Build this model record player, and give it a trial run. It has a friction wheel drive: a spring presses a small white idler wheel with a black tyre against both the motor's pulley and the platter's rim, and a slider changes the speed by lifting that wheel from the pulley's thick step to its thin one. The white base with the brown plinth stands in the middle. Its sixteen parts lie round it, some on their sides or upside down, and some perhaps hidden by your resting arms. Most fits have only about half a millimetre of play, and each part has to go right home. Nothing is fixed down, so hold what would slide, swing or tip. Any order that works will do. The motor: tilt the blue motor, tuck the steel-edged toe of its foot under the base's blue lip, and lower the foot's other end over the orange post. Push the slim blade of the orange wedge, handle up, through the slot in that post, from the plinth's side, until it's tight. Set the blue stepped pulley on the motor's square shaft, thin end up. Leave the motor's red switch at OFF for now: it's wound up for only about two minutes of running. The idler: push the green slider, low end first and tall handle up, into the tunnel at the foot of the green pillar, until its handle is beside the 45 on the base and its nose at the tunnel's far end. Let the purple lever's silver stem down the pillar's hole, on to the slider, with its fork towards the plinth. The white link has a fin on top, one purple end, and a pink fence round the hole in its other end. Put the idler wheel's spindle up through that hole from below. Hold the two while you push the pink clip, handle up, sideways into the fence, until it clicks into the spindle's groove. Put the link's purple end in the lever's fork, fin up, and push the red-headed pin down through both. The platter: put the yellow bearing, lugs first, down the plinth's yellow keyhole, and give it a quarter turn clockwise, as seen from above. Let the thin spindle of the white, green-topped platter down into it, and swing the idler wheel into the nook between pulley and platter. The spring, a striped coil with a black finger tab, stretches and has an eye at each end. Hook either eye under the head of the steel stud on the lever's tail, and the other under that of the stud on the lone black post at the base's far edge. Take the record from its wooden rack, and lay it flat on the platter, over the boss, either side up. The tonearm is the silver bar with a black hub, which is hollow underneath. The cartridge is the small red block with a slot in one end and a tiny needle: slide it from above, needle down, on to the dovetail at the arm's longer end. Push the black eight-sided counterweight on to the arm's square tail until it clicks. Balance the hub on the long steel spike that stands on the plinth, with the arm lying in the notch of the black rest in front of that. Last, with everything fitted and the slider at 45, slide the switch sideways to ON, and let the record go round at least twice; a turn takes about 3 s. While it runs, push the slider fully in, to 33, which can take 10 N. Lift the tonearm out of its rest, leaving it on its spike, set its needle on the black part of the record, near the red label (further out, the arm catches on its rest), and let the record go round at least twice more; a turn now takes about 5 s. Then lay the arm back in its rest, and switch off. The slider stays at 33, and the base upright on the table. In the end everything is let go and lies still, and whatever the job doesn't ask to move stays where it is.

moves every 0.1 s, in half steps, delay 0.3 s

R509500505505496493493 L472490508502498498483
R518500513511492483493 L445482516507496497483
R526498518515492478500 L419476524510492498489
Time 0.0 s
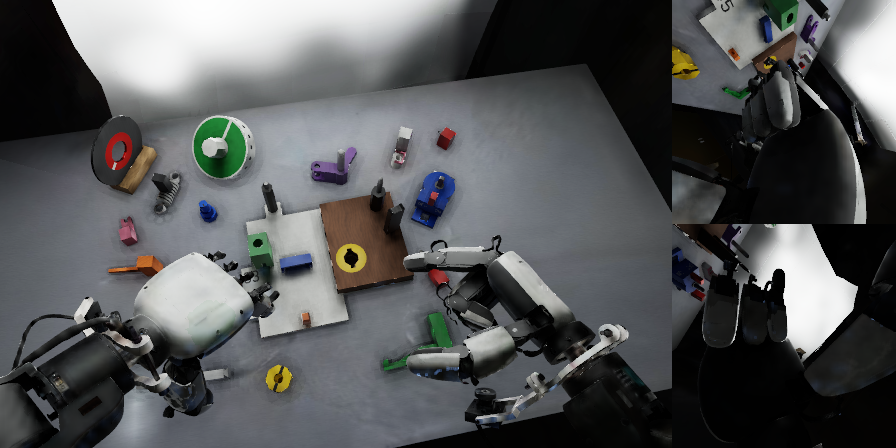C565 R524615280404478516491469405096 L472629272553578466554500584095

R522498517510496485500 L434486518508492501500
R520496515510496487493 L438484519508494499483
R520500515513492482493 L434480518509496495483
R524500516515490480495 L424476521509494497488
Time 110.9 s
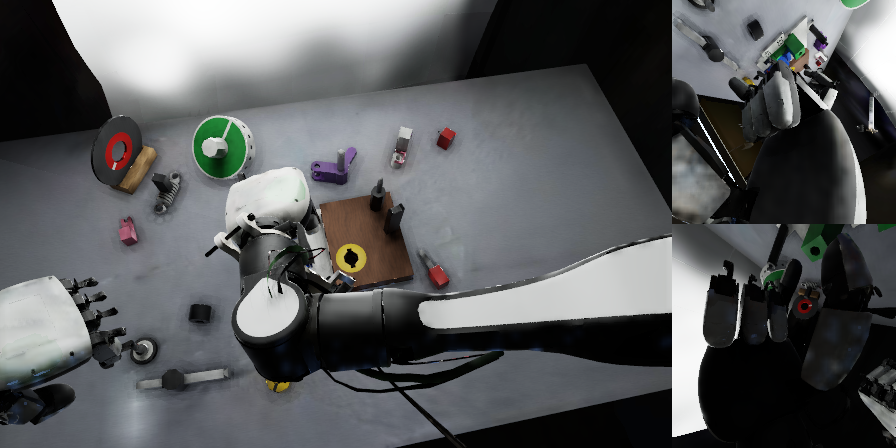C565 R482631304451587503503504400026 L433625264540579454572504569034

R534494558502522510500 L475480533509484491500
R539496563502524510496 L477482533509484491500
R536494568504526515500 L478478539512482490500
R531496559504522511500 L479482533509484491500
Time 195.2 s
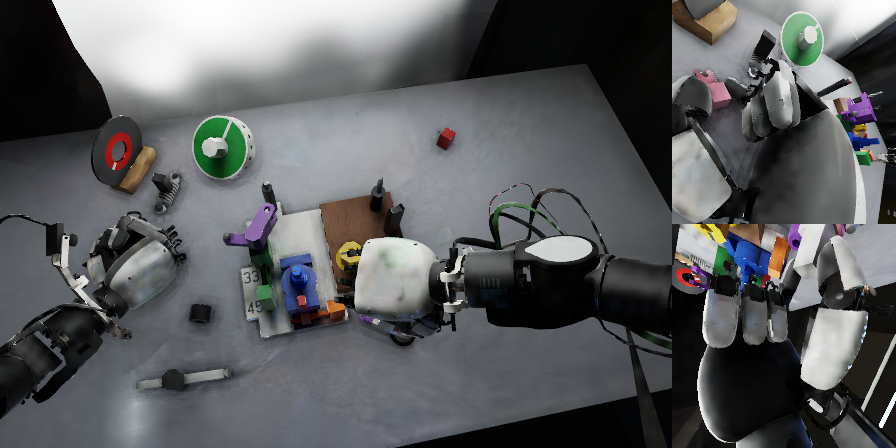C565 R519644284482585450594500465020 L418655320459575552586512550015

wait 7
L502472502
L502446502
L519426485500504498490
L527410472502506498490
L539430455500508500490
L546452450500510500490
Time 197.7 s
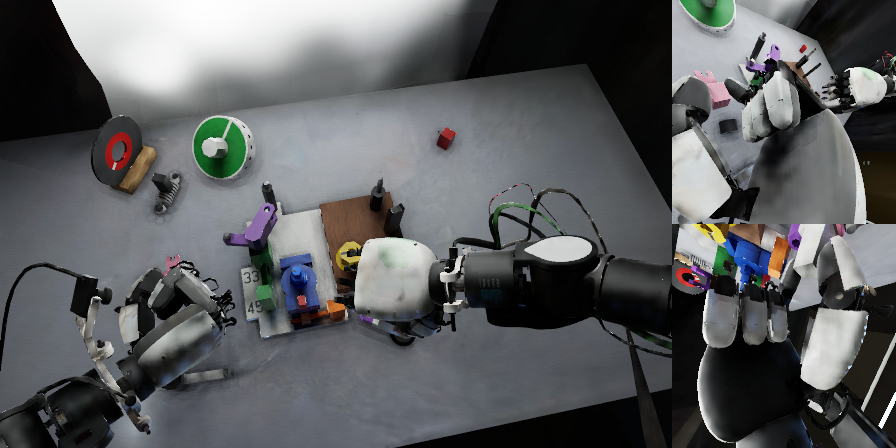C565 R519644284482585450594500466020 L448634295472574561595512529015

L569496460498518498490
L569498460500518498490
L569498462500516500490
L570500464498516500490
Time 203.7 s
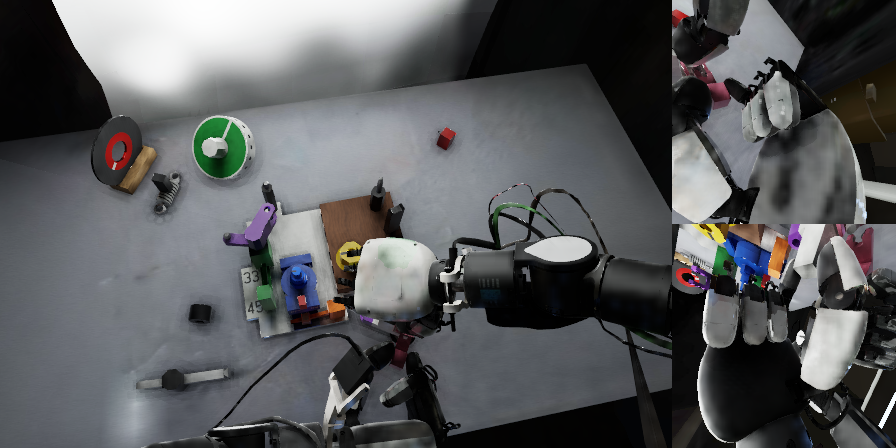C565 R519644284482585450594500466020 L524645272516575564595507468015

L496502499
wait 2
L500504500498500500490
L502506498
L502508500498498498490
L502510498
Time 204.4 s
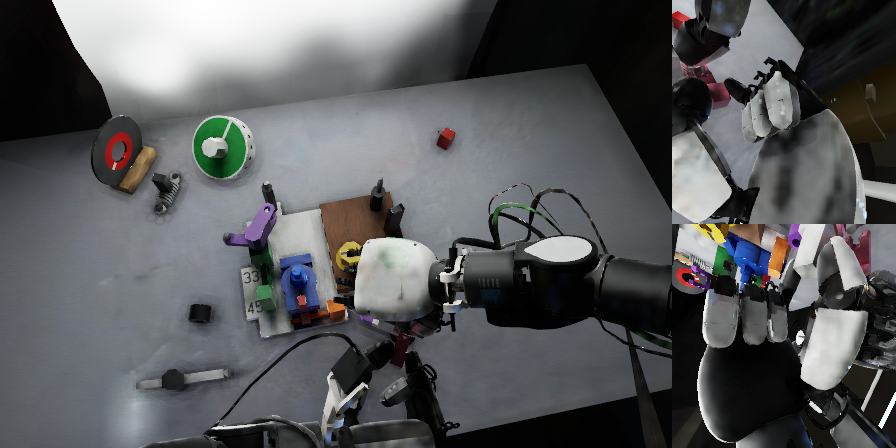C565 R519644284482585450594500466020 L523645273517575564595506468015

L500510498
L503510496
L500510498498500498490
L501512496
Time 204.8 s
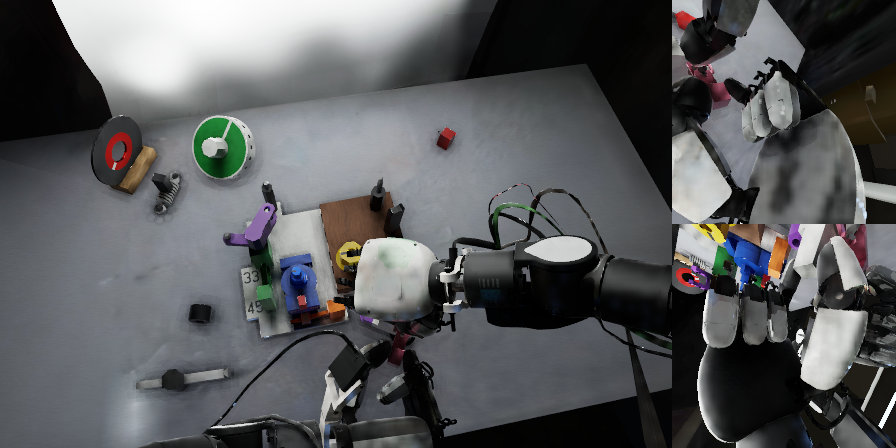C565 R519644284482585450594500466020 L523646273516575564595506469015

L500508498
L500506498
L500504498
L500504498
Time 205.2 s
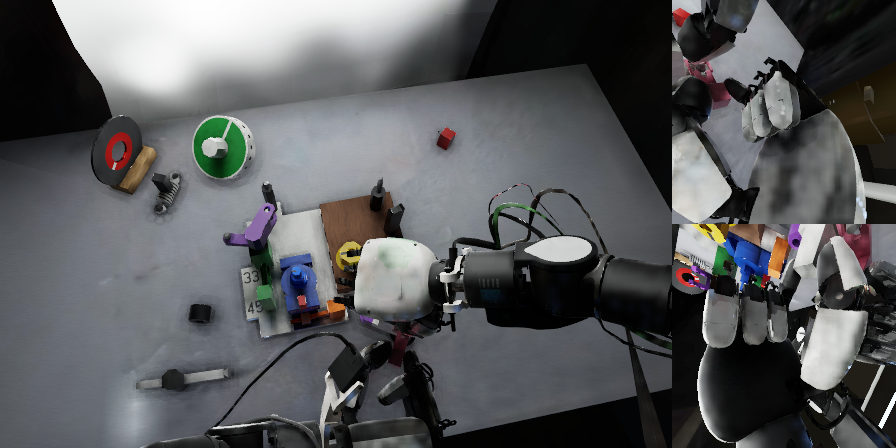C565 R519644284482585450594500466020 L523647273517575564595504469015

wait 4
L498502500
L498500502
L497498504
L497496506
L497496508
L497498510
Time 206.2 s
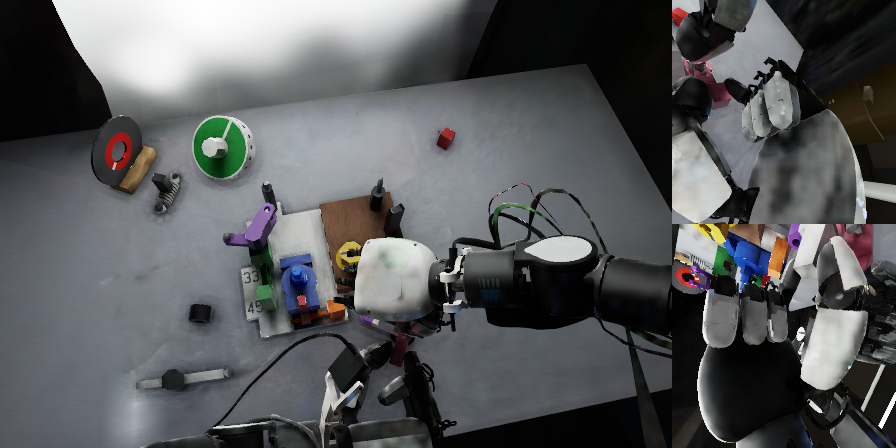C565 R519644284482585450594500466020 L523647273518575564595504469015

L499498508
L502496510
L502496510
L500498512
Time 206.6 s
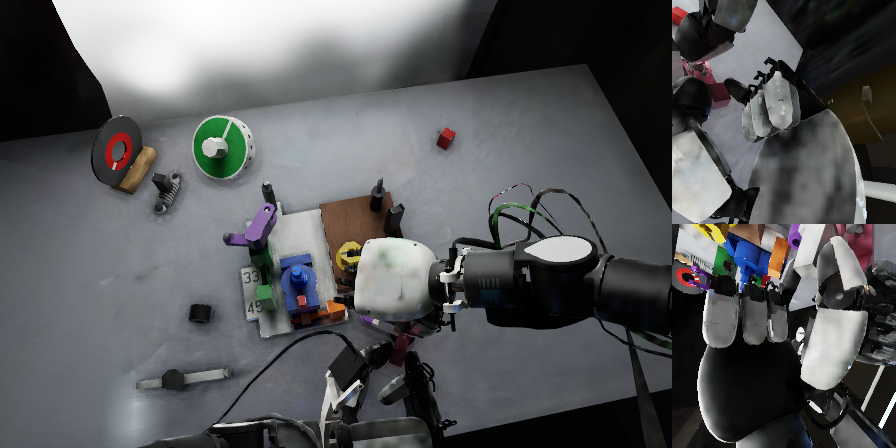C565 R519644284482585450594500466020 L523647273518575563595504468015

L500498514
L502498514
L502500516
L502500516
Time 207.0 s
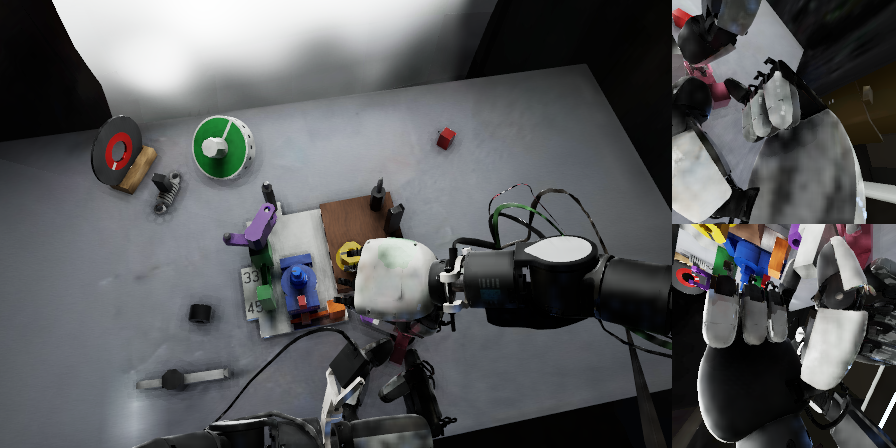C565 R519644284482585450594500466020 L523647274518575563595504468015

L504500517
L504500517
L502498514
L502498516
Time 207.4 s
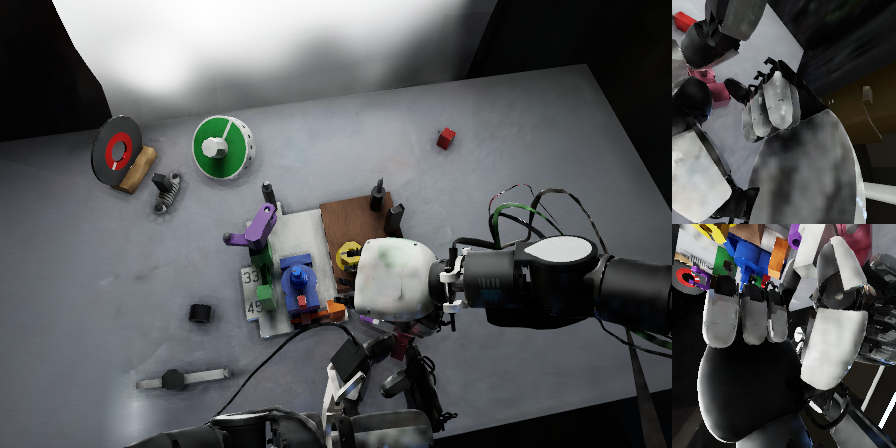C565 R519644284482585450594500465020 L524647275518575563595504468015

L503498519
L500500500500500500490
L500500500
hold
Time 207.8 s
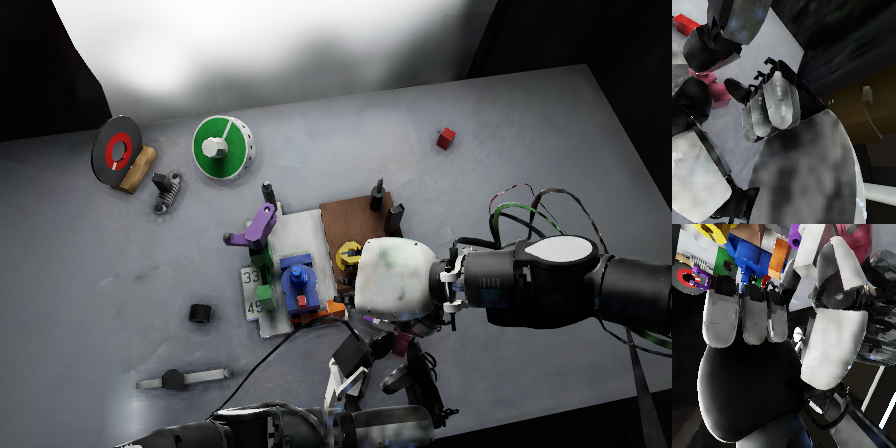C565 R520644284482585451594500465020 L524647276519575563595504468015

L501496504
L501496504500500500514
L501496504500500500514
L501496504500500500509
L501496504502500500505
L499496504
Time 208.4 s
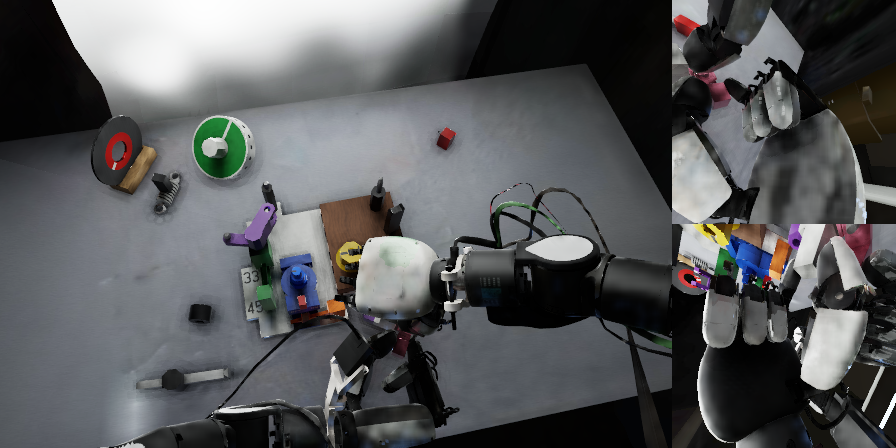C565 R520644284482585451594500465020 L525647276519575563595504468015

L500496502
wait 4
L493496483
L485492465
L480484459493496493505
L476480460485490490505
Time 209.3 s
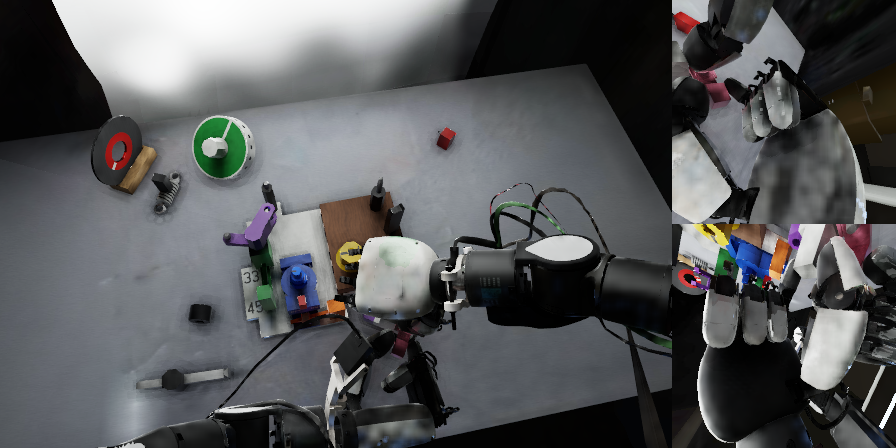C565 R520644284482585451594500465020 L524647276518576563595504468018

L475472478482484483505
L475468490479482477505
L470470499478480474506
L463476502477480476505
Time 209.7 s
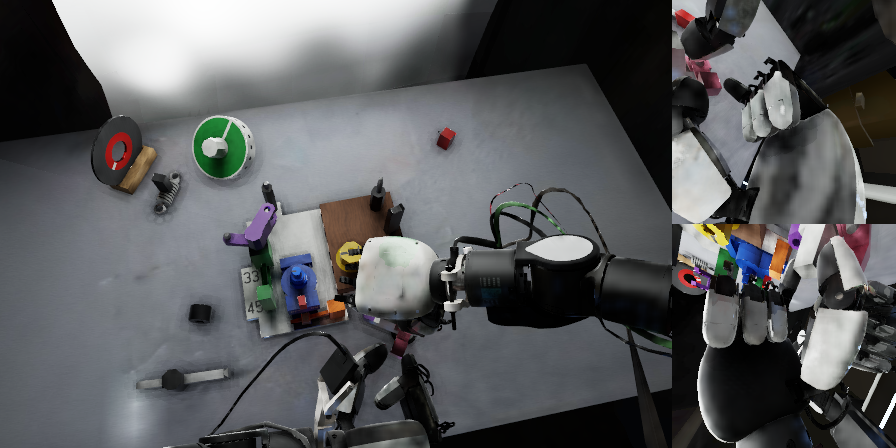C565 R520644284482585451594500465020 L521643271519578560596497473018

L461480504479480477506
L459482506479480477505
L459486506477480476506
L457486506477478476505
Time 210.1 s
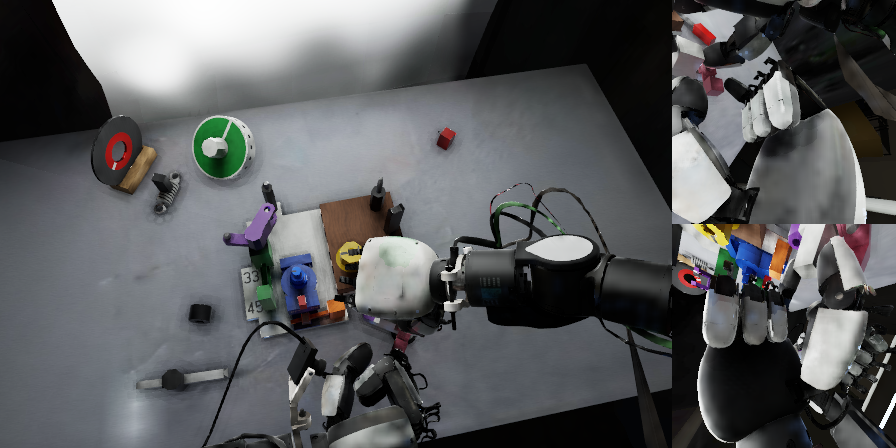C565 R520644284482585451594500465020 L516638271525583551597477489020

L456486508479478479506
L458488508479480479506
L458490510479480477506
L456490509479478477505
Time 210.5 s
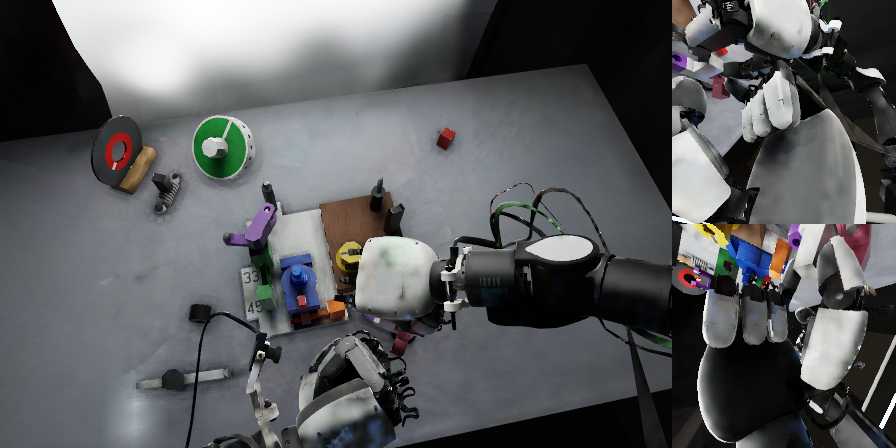C565 R520644284482585451594500465020 L508635273533585541592461508022

L458490510479478477506
L458490510479480477505
L458490512479480479506
L457492514479480479506
